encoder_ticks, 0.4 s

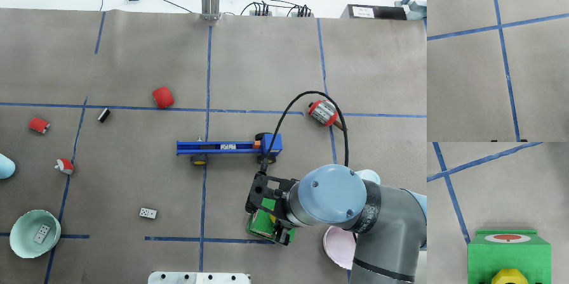R joints 19 -72 123 -98 103 5, 264 -187 128, 0 0 -100, 95 -32 0, 55. L joints -88 -81 -102 -88 -135 6, 417 822 226, -4 3 -100, -15 -99 -2, 26. Camera 195 -22 807, 35 0 -94, 2 -100 1
2260,1233,3451,928,3216,2105,55,1044,1131,891,1045,513,2121,26

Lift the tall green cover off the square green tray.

2259,1233,3440,936,3216,2106,54,1044,1131,891,1045,513,2121,26
